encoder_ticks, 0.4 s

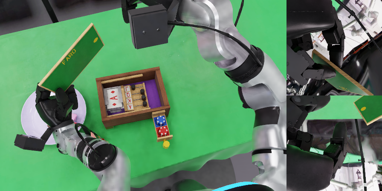R joints -85 -40 36 7 -13 35 42, 371 -39 382, 18 32 -93, 83 47 32, 36, tips 14 58 132, 13 102 127, -32 41 64. L joints -64 -8 120 40 30 -6 -65, 373 160 246, 15 -57 81, -88 -45 -15, 4, tips 7 -79 119, 8 -90 126, -39 -44 57. Camera 72 59 771, 38 -13 -92, -34 -94 0
1082,1594,2456,2123,1897,2445,2530,36,14,58,132,13,102,127,-32,41,64,1323,1959,3413,2499,2393,1977,1313,4,7,-79,119,8,-90,126,-39,-44,57

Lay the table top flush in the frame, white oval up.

988,1661,2475,2291,1903,2461,2569,44,14,58,132,13,102,127,-32,41,64,1301,1907,3411,2520,2376,1932,1280,0,7,-79,119,7,-90,126,-39,-44,57
